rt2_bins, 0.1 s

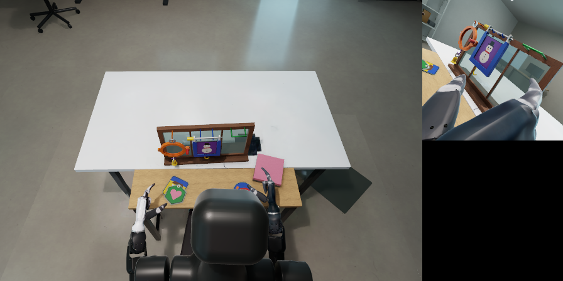R 406 -151 182, 56 81 16, 65 -55 53, 89, tips 4 71 171, 2 170 178, -12 97 120, -32 101 120, -51 103 118. L 320 265 152, 58 -81 -5, 72 48 50, 90, tips -15 89 159, -17 189 156, 5 116 106, 20 117 104, 41 119 104. Camera -81 41 1200, 56 1 -83, 3 -100 1

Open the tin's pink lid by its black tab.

0 128 126 125 115 124 128 13 128 128 128 128 128 128 128 128 128 128 128 128 128 128 128 128 128 128 128 128 128 0 128 128 128 128 128 128 128 128 128 128 128 128 128 128 128
